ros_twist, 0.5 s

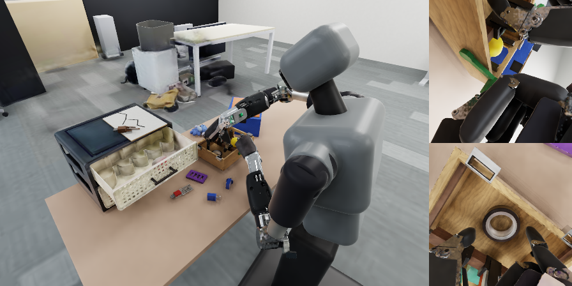R 422 -32 51, -1 0 -100, 83 56 0, 62, tips 23 2 163, 10 77 151, -2 34 79, -16 33 80, -26 24 71. L 318 -115 101, 60 -72 -35, 50 -1 87, 0, tips -24 39 155, -10 47 144, 2 34 81, 17 33 81, 27 23 72. Camera -56 613 679, 49 -64 -59, -80 -61 0

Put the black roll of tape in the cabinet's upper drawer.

right_twist: {linear: {x: 0.001, y: 0.001, z: -0.019}, angular: {x: 0.00, y: 0.00, z: 0.00}}
right_gripper: {position: 0.069}
right_thumb: {thumb_x: 0.000, thumb_y: 0.000, thumb_z: 0.000}
right_index: {index_x: 0.000, index_y: 0.000, index_z: 0.000}
right_middle: {middle_x: 0.000, middle_y: 0.000, middle_z: 0.000}
right_ring: {ring_x: 0.000, ring_y: 0.000, ring_z: 0.000}
right_little: {little_x: 0.000, little_y: 0.000, little_z: 0.000}
left_twist: {linear: {x: 0.000, y: 0.000, z: 0.000}, angular: {x: 0.00, y: 0.00, z: 0.00}}
left_gripper: {position: 0.000}
left_thumb: {thumb_x: 0.000, thumb_y: 0.000, thumb_z: 0.000}
left_index: {index_x: 0.000, index_y: 0.000, index_z: 0.000}
left_middle: {middle_x: 0.000, middle_y: 0.000, middle_z: 0.000}
left_ring: {ring_x: 0.000, ring_y: 0.000, ring_z: 0.000}
left_little: {little_x: 0.000, little_y: 0.000, little_z: 0.000}
